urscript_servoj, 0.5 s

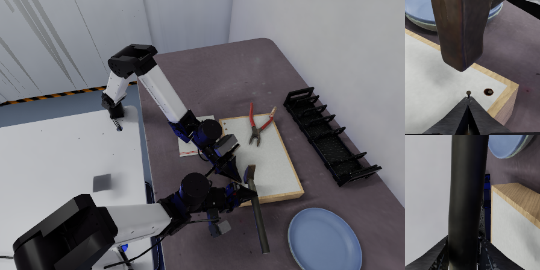R joints 25 86 25 49 29 100, 387 -206 136, 98 -7 -20, -20 9 -98, 21. L joints -46 123 69 32 10 5, 383 -130 70, 50 -78 -38, -84 -55 0, 0. Camera 209 -374 719, 13 55 -82, 97 -23 0
servoj([0.4420, 1.5059, 0.4412, 0.8581, 0.5116, 1.7427]) # right
rq_move(195) # right
servoj([-0.7970, 2.1476, 1.1996, 0.5629, 0.1807, 0.0922]) # left
rq_move(254) # left

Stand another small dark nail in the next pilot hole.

servoj([0.4534, 1.5046, 0.4243, 0.8726, 0.5217, 1.7427]) # right
rq_move(255) # right
servoj([-0.7969, 2.1679, 1.1869, 0.6005, 0.1826, 0.0920]) # left
rq_move(255) # left
